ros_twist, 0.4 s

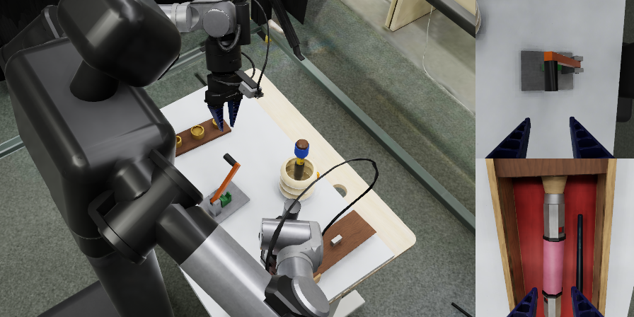R 235 -276 74, 6 7 -100, 6 -100 -6, 29. L 335 95 242, -23 -47 -85, -94 -12 32, 36. Camera -134 -641 1369, 32 47 -83, 83 -56 0

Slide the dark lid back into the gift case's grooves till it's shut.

right_twist: {linear: {x: 0.026, y: 0.002, z: 0.027}, angular: {x: 0.00, y: -0.01, z: 0.00}}
right_gripper: {position: 0.029}
left_twist: {linear: {x: 0.000, y: 0.000, z: 0.000}, angular: {x: 0.00, y: 0.00, z: 0.00}}
left_gripper: {position: 0.037}
